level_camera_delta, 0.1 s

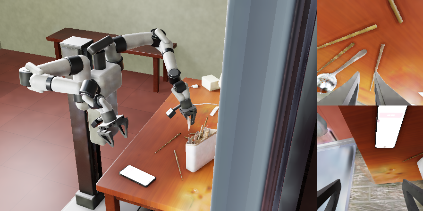R -167 925 1370, 35 91 -24, 58 0 82, 80. L 166 1041 1708, 29 96 -4, -29 13 95, 20. Base. Camera 1133, 0 49 87, 100 0 0

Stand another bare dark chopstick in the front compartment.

R500500500500500500501 L503521513513508488502 B500500500
